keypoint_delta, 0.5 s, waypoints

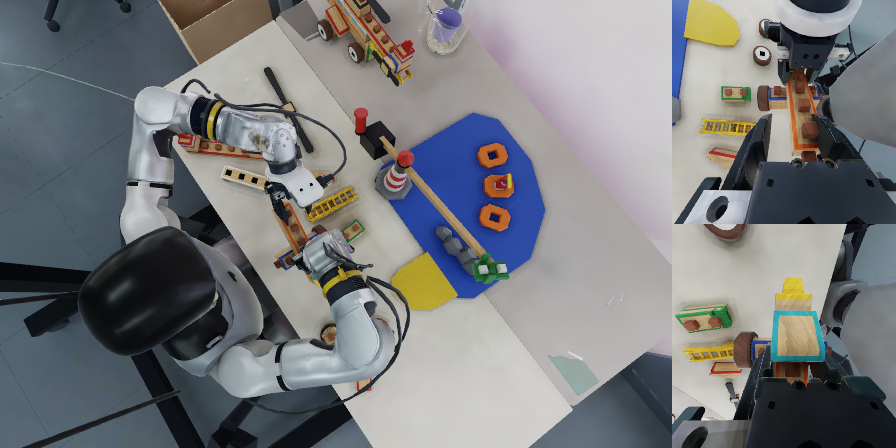R -60 781 77, -30 96 1, -79 -24 -56, 31. L -77 722 151, 16 76 -63, -80 -28 -54, 43. Camera 900, 0 98 19, 100 0 0

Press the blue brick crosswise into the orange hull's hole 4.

R501500502474493481524508516 L494507506499503500506503507
